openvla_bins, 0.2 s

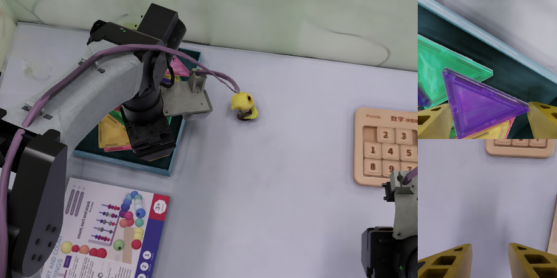R 233 138 674, 2 1 100, 100 1 -2, 30. L -95 -16 844, 0 35 94, 32 89 -33, 61. Camera 817, 0 -35 -94

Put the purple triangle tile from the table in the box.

128 128 128 128 128 128 82 128 128 127 128 128 128 147
